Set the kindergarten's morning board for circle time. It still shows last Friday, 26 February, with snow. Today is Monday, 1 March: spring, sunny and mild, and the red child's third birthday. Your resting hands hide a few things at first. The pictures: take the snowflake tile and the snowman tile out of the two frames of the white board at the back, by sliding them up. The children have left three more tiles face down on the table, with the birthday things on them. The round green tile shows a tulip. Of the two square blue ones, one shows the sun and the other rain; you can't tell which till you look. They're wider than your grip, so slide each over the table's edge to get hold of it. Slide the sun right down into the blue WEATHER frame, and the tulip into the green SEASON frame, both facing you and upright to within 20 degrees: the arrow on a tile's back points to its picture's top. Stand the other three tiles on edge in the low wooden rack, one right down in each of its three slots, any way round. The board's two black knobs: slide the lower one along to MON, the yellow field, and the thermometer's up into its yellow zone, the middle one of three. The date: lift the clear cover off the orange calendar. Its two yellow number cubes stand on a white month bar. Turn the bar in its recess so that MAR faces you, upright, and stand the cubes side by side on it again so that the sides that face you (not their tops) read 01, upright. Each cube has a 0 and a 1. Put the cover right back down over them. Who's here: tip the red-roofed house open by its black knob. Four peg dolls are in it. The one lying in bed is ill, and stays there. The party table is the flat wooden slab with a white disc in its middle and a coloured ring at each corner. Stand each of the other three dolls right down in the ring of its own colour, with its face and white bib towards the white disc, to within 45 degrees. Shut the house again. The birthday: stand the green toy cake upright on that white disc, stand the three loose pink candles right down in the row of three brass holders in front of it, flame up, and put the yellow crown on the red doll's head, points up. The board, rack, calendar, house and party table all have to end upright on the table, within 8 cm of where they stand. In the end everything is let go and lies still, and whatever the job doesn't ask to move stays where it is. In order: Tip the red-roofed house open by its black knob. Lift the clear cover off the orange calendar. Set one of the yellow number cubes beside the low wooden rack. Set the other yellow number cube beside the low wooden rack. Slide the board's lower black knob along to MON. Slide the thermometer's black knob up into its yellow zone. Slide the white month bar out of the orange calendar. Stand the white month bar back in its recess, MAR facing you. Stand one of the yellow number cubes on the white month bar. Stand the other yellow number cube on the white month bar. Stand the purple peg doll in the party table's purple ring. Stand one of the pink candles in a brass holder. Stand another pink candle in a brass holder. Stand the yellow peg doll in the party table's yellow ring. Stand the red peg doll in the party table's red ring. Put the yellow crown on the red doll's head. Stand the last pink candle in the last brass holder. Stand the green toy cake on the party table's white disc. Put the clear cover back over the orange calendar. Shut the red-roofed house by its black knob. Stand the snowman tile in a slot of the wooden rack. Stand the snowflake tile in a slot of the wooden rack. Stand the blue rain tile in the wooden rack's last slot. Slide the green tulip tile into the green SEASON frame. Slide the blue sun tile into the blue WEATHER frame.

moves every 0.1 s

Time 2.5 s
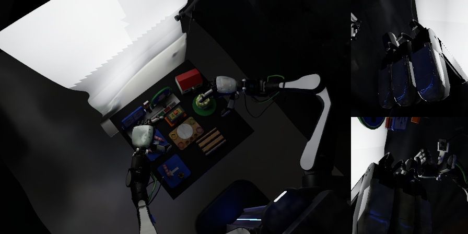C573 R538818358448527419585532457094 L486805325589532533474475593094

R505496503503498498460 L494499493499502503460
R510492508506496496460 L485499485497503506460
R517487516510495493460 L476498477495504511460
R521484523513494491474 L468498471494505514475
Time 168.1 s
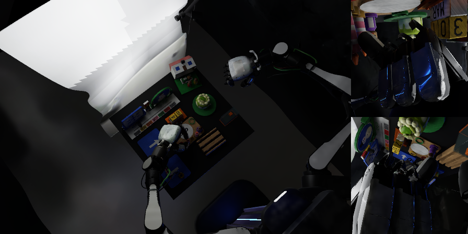C573 R566806379497579438600499495025 L511834322591540495505500600009

hold
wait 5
L500501500500501500516
L500501500500501500516
L500501500500500500512
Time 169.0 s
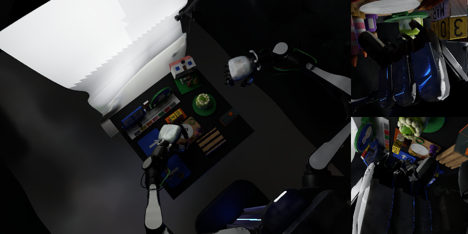C573 R566806379497579438600499495025 L511835322591541495506500600013

L501500500500500500508
L501500500500500500506
L500500500500500500505
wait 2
R498506501503503499496 L499494500
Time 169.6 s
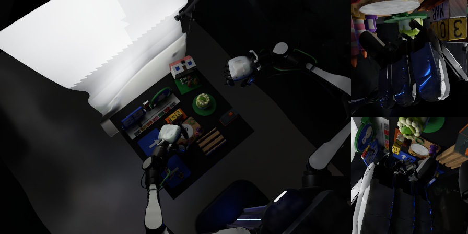C573 R565806379497579439600499494025 L511835322591541495506500600017

R495513502505506497500 L497488500
R488521502508510496500 L489478499502500503500
R481527503511513496500 L478471499505501505500
R487519500506509496500 L480478498504500504500
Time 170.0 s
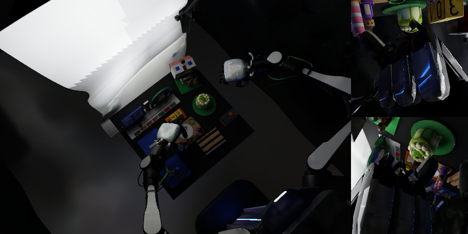C573 R561814382493586449598496479025 L508828322590543494508498600017

R486514498505507498500 L475483496504500506500
R480513502507508499500 L470484494504501508500
R477515502507510499500 L464481493505501509500
R481512498505505500500 L471484495504500506500
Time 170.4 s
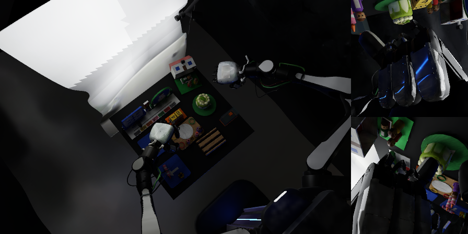C573 R555818384489591459595497468025 L499822320585552494511493599017

R477510498505506500500 L470485492503500507500
R472510501506509500500 L468484489503501508500
R466511503509509501500 L464481487503501509500
R473508498506505501500 L471486490502500506500
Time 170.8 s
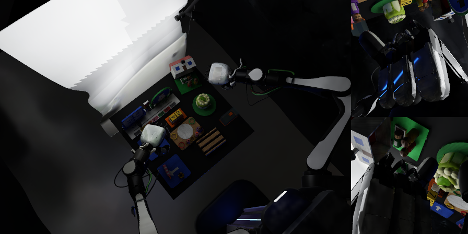C573 R546822386484594469590501456025 L489817316580560494514491599017

R474508498504505500500 L472487488502499506500
R473508503506508500500 L471487483501500507500
R471509507506512500500 L468485480501501508500
R477507500502508500500 L473489486501499506500
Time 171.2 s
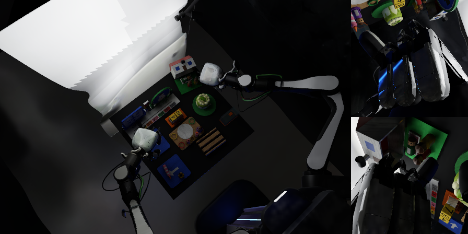C573 R538825389482596480584505446025 L479813311574567493517491598017

R477507500503506499500 L474490484501498505500
R476507505505509499500 L473490478500499506500
R475508509507511499500 L470488475499500507500
R479507502504506500500 L475491482499499505500
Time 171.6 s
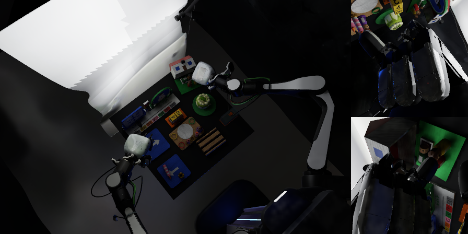C573 R531827392481598489577508436025 L470809304569572493518493598017

R482506500503506499500 L477492482499498504500
R485505504504508498500 L480494479499498504500
R487504507504508499500 L481494479499499504500
R487505503503506499500 L481495480499498504500
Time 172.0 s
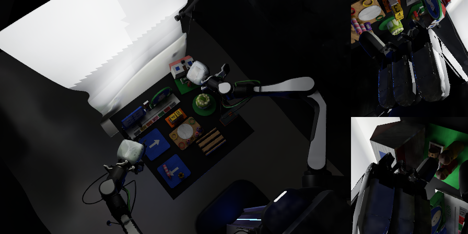C573 R527828395482598496570510429025 L464808297565576492517496598017

R489504502502505499500 L484495485499498503500
R492502500501503499500 L490497490
R494502500501502499500 L493497492500499501500
R495502501501503500500 L493498492499499501500
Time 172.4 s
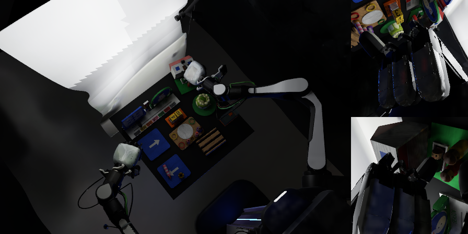C573 R525829396483599499567511426025 L461807294563577491516498599017

R496502502502503500500 L493498492
R496501502502503499500 L493498492500499502500
R496501501501503499500 L493498492
R496502501501503499500 L493498492499499501500
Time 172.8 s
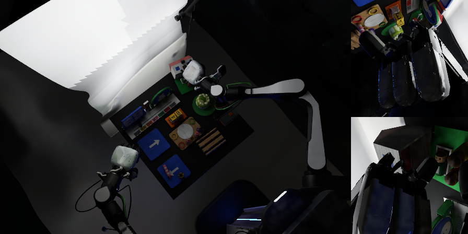C573 R524830397484599502563512423025 L458806291562578491516499599017

R496502501 L494498493
R497501500 L496498496
L497499498
L498499498
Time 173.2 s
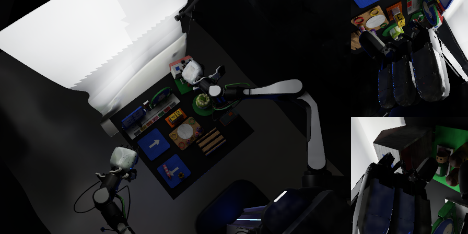C573 R523830397485599503563512423025 L458806290562578491515499599017

L498500499
hold
hold
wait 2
R499504500
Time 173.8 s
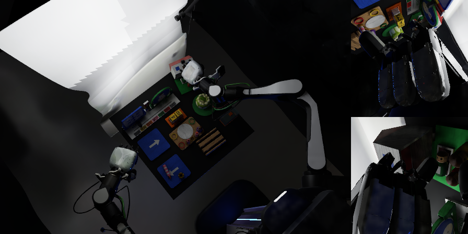C573 R523830398485599503563512423025 L457806290562578491515499599017

R499508500
R498513500
R499516500
R499515499
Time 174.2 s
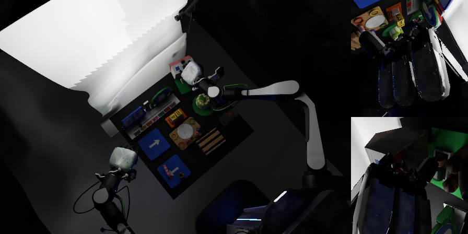C573 R523834398484599503562512422025 L457806290562578491515499599017

R499510499
R499508499
R499508499
R500509499
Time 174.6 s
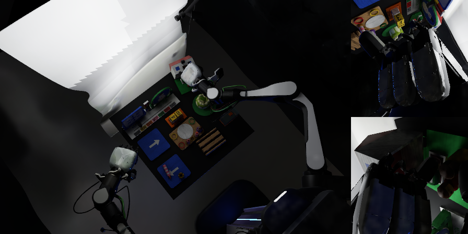C573 R523837398484599503562512423025 L457806290562578491515499599017

R500509499
R500506499
R500505499
R500504499
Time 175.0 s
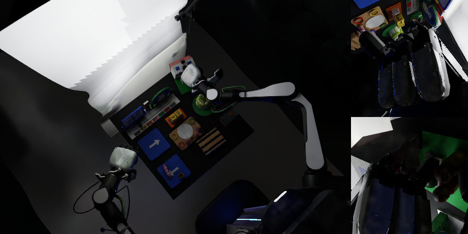C573 R522839398485599503562512423025 L457806290562578491515499599017

R500503500500499500485
R500502500500499500485
R501501500500500500490
R501501500500500500493
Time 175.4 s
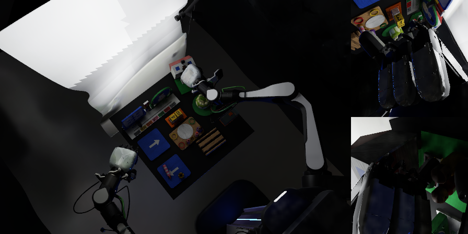C573 R522839398484599503563512423018 L457806290562578491515499599017

R501501500500500500493
R501501500500500500493
hold
hold
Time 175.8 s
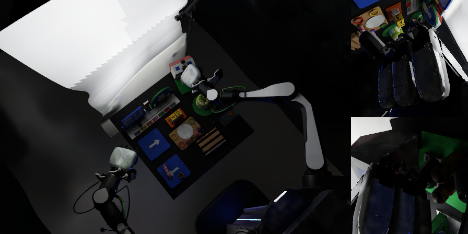C573 R522839398484599503563512423018 L457806290562578491515499599017

hold
hold
R501495501
R501490502
R502476502500499502490
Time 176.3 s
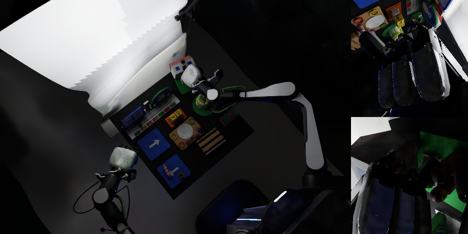C573 R523838397485599502563511423018 L457806290562578491515499599017

R503464503500498504490
R503452502501492505490
R505447500501487506490
R502452492501483506490
